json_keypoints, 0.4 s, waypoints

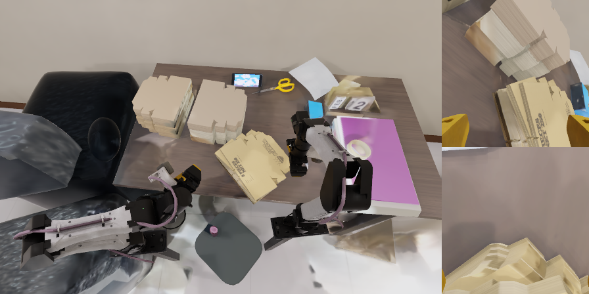R 237 -326 83, -2 -2 -100, -99 14 2, 94. L 188 91 193, 88 -31 -35, 5 -68 73, 66. Camera -140 -4 922, 49 -3 -87, -10 -99 -2
{"right": {"points": [239.5, -323.7, 203.3, 293.6, -333.5, 82.4, 180.7, -318.0, 84.4]}, "left": {"points": [82.2, 128.0, 235.5, 190.4, 61.4, 224.7, 186.0, 120.1, 161.9]}}

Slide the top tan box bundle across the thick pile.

{"right": {"points": [263.5, -312.5, 199.3, 319.9, -315.6, 79.1, 205.9, -315.9, 79.6]}, "left": {"points": [61.8, 87.7, 187.2, 174.9, 28.9, 191.5, 167.3, 72.3, 117.3]}}
